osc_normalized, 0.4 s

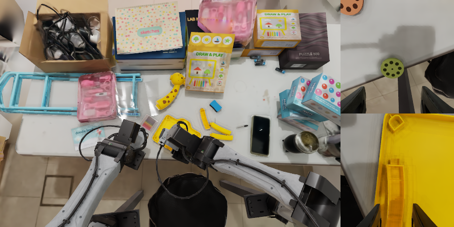R 258 32 55, 16 31 -94, 87 -49 -1, 31. L 240 209 56, -1 0 -100, -53 -85 1, 55. Camera 202 65 789, 25 -3 -97, -12 -99 0

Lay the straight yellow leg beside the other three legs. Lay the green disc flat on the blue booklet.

[-0.008, 0.005, -0.001, 0.000, 0.000, 0.000, 0.38, 0.000, 0.000, 0.000, 0.000, 0.000, 0.000, -0.12]
